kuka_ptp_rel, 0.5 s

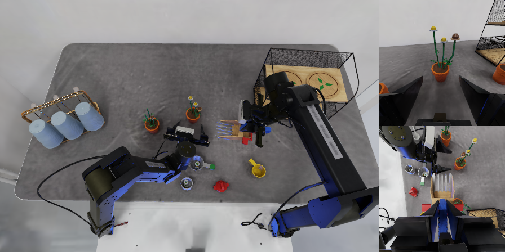R joints 13 90 91 -77 -23 -65, 299 -169 203, 6 42 -90, 99 -16 -1, 14. L joints -53 112 44 48 -39 -12, 364 9 72, 94 -18 -30, -20 -98 -1, 84. Camera -7 2 887, 41 1 -91, 1 -100 -1

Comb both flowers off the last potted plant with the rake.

R: GRIP(0.0)
L: PTP_REL {A1 -0.04, A2 2.66, A3 2.97, A4 -0.37, A5 -2.54, A6 -1.07}
L: GRIP(84.7)
